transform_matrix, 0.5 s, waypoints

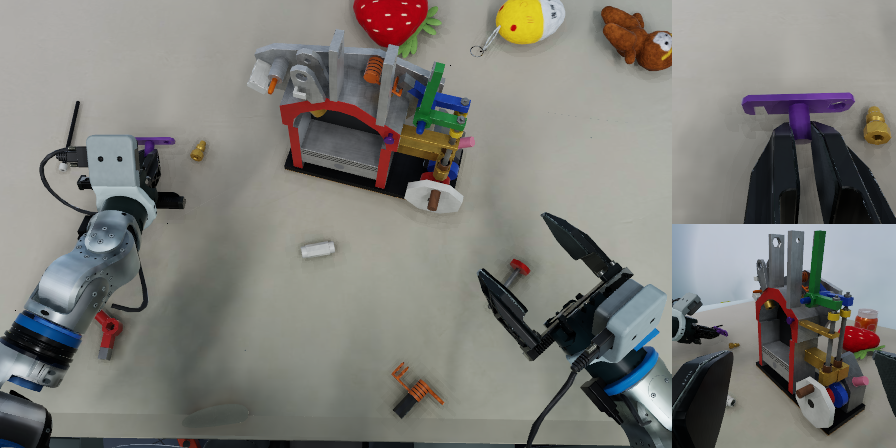R 242 -208 177, 78 62 10, 62 -78 4, 81. L 416 193 32, 90 0 -44, 0 -100 0, 10. Camera 80 -42 663, 36 0 -93, 0 -100 0
right matrix: -0.101 0.620 0.778 0.242 -0.029 -0.783 0.621 -0.208 0.994 0.040 0.097 0.177; gripper: 0.081
left matrix: 0.444 -0.002 0.896 0.416 -0.004 -1.000 0.000 0.193 0.896 -0.004 -0.444 0.032; gripper: 0.010

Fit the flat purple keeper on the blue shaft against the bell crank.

right matrix: -0.100 0.620 0.778 0.242 -0.028 -0.783 0.621 -0.209 0.995 0.041 0.096 0.177; gripper: 0.082
left matrix: 0.576 -0.187 0.796 0.355 0.081 -0.955 -0.284 0.016 0.813 0.228 -0.535 0.124; gripper: 0.000
